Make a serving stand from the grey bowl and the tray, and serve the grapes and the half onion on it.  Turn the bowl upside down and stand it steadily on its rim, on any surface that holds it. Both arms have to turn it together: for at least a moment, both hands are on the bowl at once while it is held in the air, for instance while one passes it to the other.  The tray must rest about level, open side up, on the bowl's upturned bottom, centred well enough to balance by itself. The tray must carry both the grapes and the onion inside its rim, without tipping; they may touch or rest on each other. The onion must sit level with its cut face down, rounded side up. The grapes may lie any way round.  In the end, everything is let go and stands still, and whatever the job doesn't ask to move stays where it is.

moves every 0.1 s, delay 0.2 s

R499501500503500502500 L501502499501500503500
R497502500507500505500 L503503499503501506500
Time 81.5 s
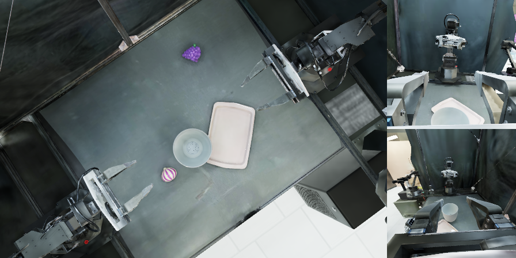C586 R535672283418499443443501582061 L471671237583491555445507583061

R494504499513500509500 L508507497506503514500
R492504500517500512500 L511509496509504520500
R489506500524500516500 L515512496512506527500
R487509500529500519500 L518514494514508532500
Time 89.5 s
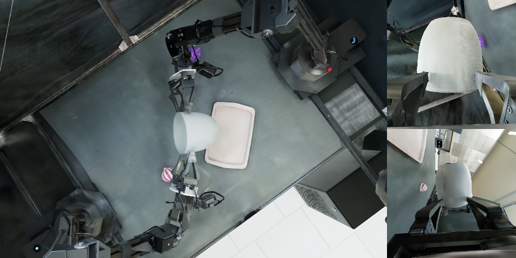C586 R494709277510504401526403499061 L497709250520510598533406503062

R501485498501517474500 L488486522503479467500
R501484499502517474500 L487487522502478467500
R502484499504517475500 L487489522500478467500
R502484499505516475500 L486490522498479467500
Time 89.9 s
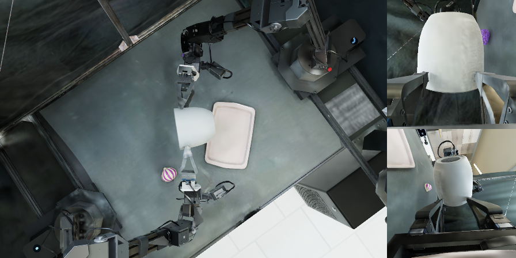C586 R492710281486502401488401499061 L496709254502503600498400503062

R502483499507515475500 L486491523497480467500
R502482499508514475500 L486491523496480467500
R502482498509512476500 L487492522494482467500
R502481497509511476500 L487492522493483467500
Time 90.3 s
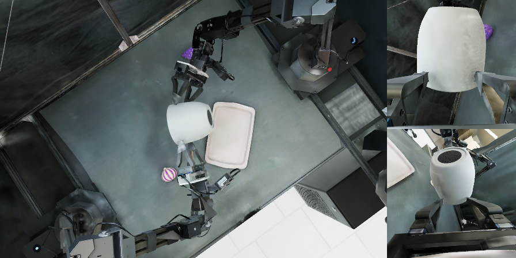C586 R491711285468519407452412499061 L494708258484510598462408503062

R501481496510509476500 L489492521492485465500
R500482494511507476500 L491493520492487464500
R498486494511505476500 L492497520492489464500
R497491493511503476500 L492501520493491463500
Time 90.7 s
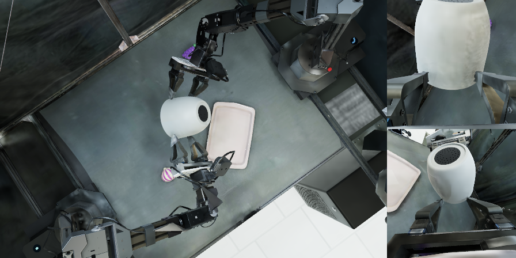C586 R490713289465543417422437500061 L491711262474528592432427503062

R495499493511501476500 L492509520494493463500
R495508492509499474500 L492516520495495464500
R495522490506498473500 L493527519496497465500
R495532489505497473500 L494535518498498465500
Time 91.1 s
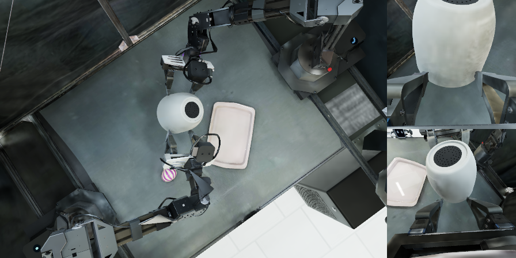C586 R489718293480565427404470500061 L489717266481548586408462501062

R496534486502497479500 L494536515500499473500
R496531484500497486500 L495532513502500481500
R497523483499497494500 L496526511503500491500
R497516483 L496521509503500496500
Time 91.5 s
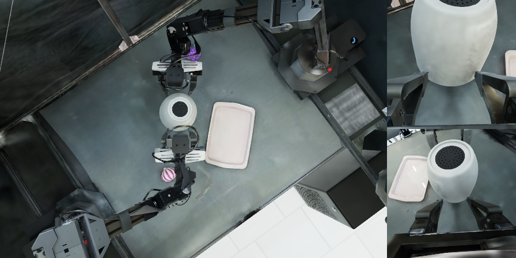C586 R488734296503573431400504500061 L488734268499557582400499500062

R497510484499497502500 L496514508503500498500
R497508486498498503500 L496512506
R496502487498498504500 L496507505
R497499488499499503500 L496503505
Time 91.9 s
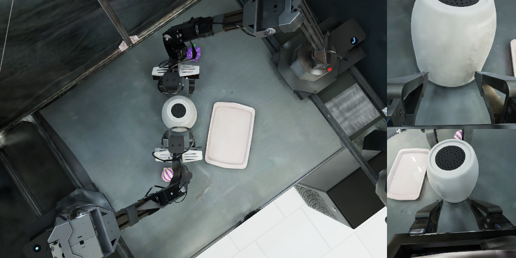C586 R488745296508573432401510499061 L488744268503557582400505501062

R496495491 L496500502
R497493495 L497497498
R497491494499499503500 L497495499
R497490494499499503500 L498494500
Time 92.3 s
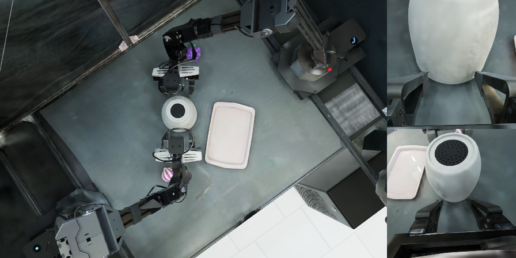C586 R488747296508572431400510499061 L488747268503556583400504501062

R496489494499499503500 L498494500
R497489494 L498493501
R497489494 L498493501
R497490495 L498493501
R497489494 L498493501
R497489494 L498493501
R497489494 L498493501
R497489494 L498493501
R497489494 L499493502
R497489495 L500494502
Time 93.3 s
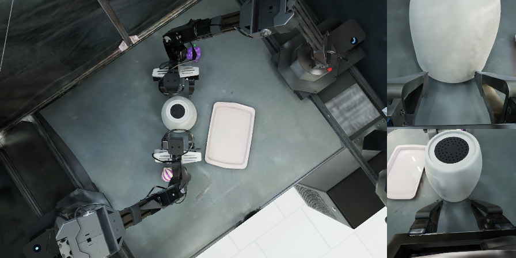C586 R488748296508572431400510498061 L487747267503556583400504501062

R497490495 L500494502
R497490496 L500494503
R498491497 L499494503
R497491498 L499495504
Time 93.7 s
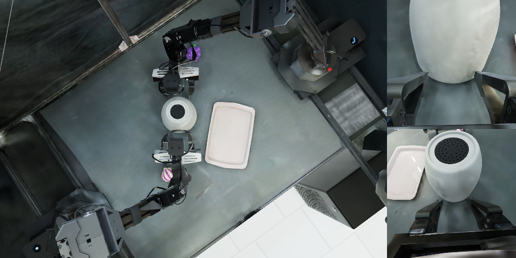C586 R488747295508572431400509498061 L487747267503555583400504501062

R498492498 L498495503
R498492498 L498495503
R498492497 L499495503
R498492498 L499495504
R498492498 L499495504
R498494498 L499495504
R499495498 L499495504
R499495498 L499495504
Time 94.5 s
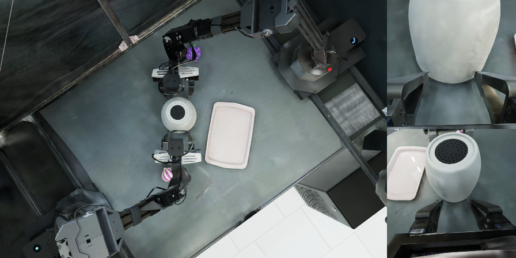C586 R488747295508572431400509498061 L487747267503555583400504501062

R499495498 L499495504
R499496498 L499496504
R499495498 L498497503
R499496498 L499498502
R499497499 L499498503
R499497499 L499498503
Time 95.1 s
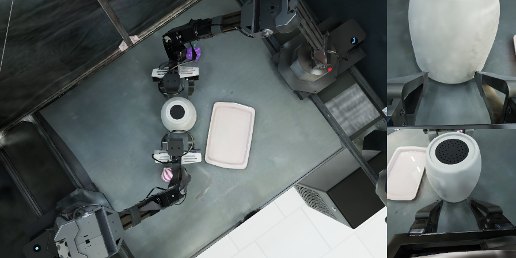C586 R487746295507572431400508498061 L488746267503555583400505501062

R499497498 L499498503
R499497498 L499498503
R499497498 L499498503
R499498499 L498499502
L498499502
R500498499 L498499502
L499498503
R500499499 L499498502
L499498502
L499499502
R500497500 L499497500
R500496503 L500495498
R500490510 L500490490
R500486517 L500486484
R499470524 L501471479
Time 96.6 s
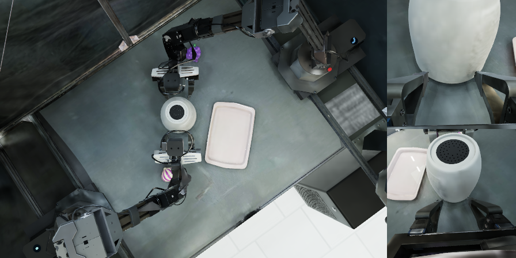C586 R487744295507572431400507497061 L487745267503555584400506500062

R497458531 L504458477500502502500
R497445524499506504500 L502456464497504502500
R498440514497509509500 L499460454494505501500
R502442493494513517500 L492480439490509502500
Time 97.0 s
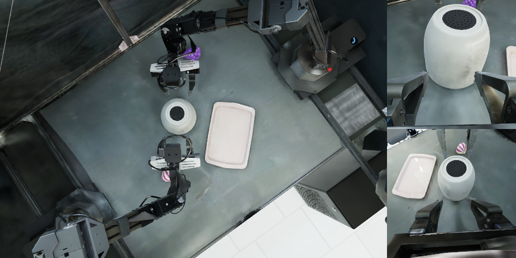C586 R488733297509571430400506494061 L486733262501554584400504498062

R505448478491516522500 L487500429488512503500
R510460469491519524493 L484512424487514505500
R513468466492520524493 L482516423487516506500
R521485472496522520492 L483523430488517506500
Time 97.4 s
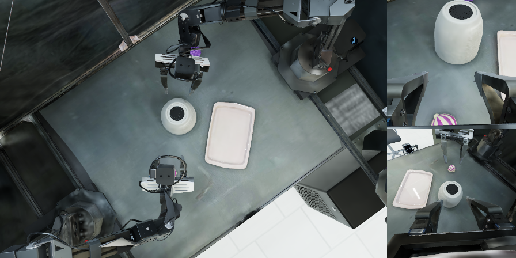C586 R490710291484564425402483506060 L481726243506563577400503505062

R526498478498524515500 L485530436489517505500
R532512483502524511494 L491536459492513504500
R535520487506523507500 L496538479495509503500
R539529491510520502494 L500531493498505503500
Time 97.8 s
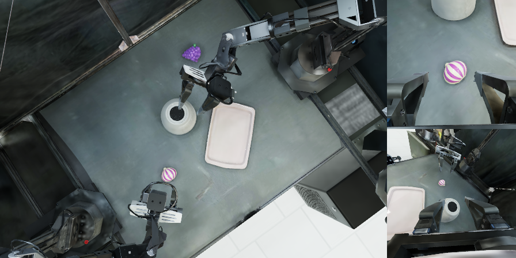C586 R499701277451550428414456528050 L475732221515573567402500522062

R539533494513517499500 L501523497499504503500
R539538497516513495494 L501514498499503502500
R540542498518511491500 L500510497500502502500
R538540499521509489494 L500508496500502502500
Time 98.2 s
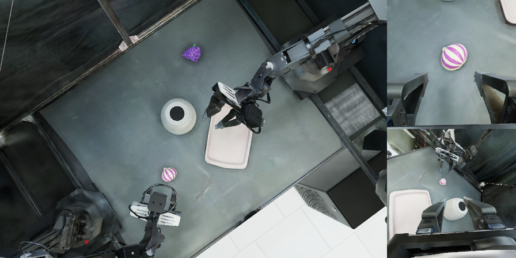C586 R514705268435551444424446537043 L475740219517575564403500526062

R526533504517507489500 L500507496500503502500
R528534503518508486500 L500506496500503502500
R533536500524508482500 L501506495499502502500
R543541493531505477500 L501506495499502502500
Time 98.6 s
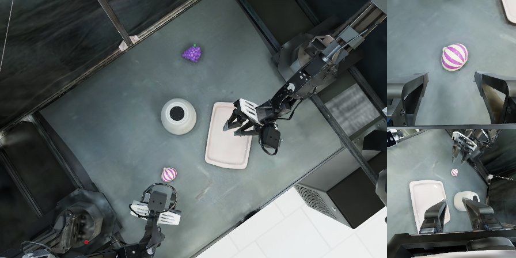C586 R528714264438567458421447531036 L475741219517575564403500525062

R544545493532505473493 L501506495499502502500
R541546496531507471493 L501505496500503502500
R527545500524507477495 L501506496500503502500
R516543502517506483500 L502505495500503502500
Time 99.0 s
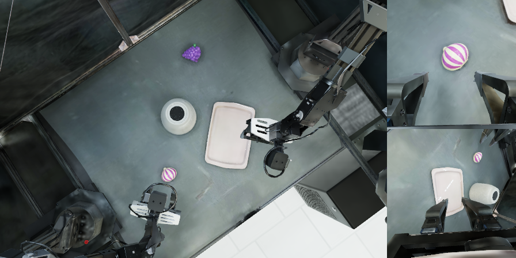C586 R544724259458589484410461519032 L474741219517575564403500525062

R504535505511504491500 L501506496
R497527507507503496500 L501506496
R494518508505502499500 L501506495499503502500
R494513508504502499500 L500506495499502502500
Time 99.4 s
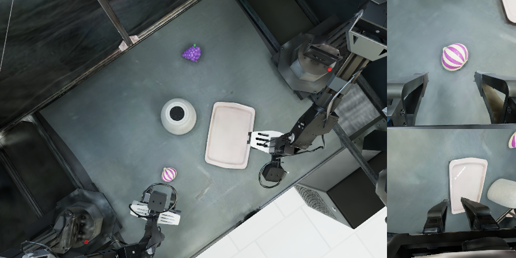C586 R552735257475597500405475517029 L474741219517575564403500525062

R494512510505502499500 L500506495500502502500
R493511511505503499500 L501505496500502502500
R494511510505502499500 L501505496500502502500
R493511510505502499500 L501506495500503502500
R493511510505502500500 L501506495500503502500
R493510510505502500500 L501505495500503502500
R493510510505502499500 L501506495499503502500
R493511510504503499500 L501506495499503502500
R493510510505503499500 L501505495
R493510510505502500500 L501505496
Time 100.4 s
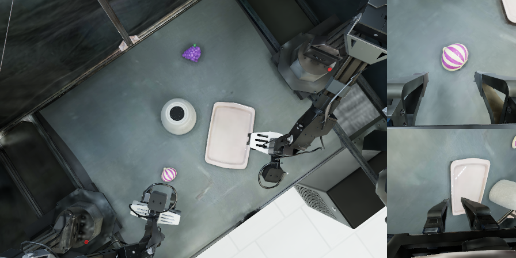C586 R552736257475597500404476517029 L475741219517575564403500525062

R493511511505502500500 L500505496500502502500
R493510509504502500500 L500505495500502502500
R493510510505502499500 L500505495500502502500
R494511510505502499500 L501505495500503502500
R493510510505503499500 L501505495500503502500
